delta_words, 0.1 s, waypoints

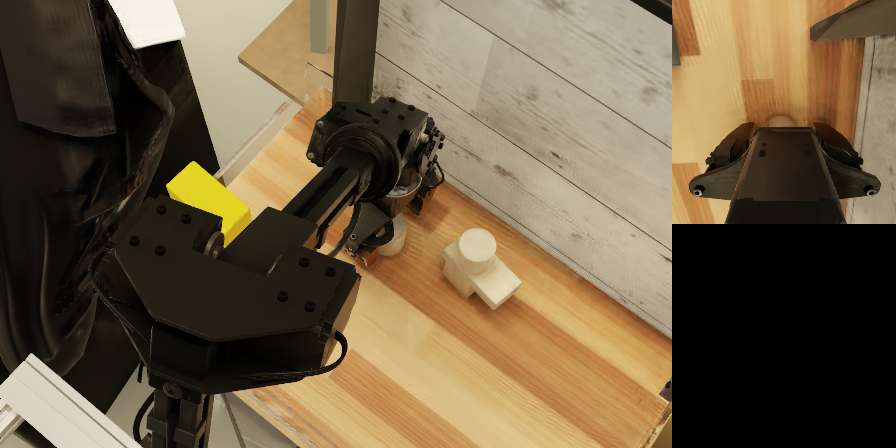R 44 747 329, 0 100 1, 67 -1 75, 51. Camera 770, 0 91 40, 100 0 0

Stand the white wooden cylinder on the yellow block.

R left 1 near 1 tipleft 1 close 31
